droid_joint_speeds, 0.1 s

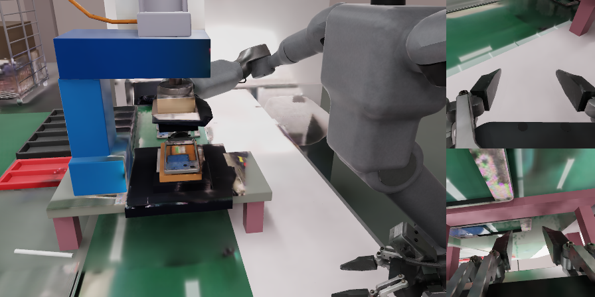R joints -13 38 -29 83 -149 10 65, 477 -91 36, -1 77 -63, -100 -1 1, 43. L joints 16 29 80 -114 -61 -42 23, 238 393 75, 72 -50 -47, -58 -82 -1, 73. Camera 499 821 514, -14 -91 -40, -99 15 0

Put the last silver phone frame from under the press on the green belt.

[0.00, 0.02, -0.01, 0.00, 0.00, 0.00, -0.03, 0.51, 0.00, 0.00, 0.00, 0.00, 0.00, 0.00, 0.00, 0.17]
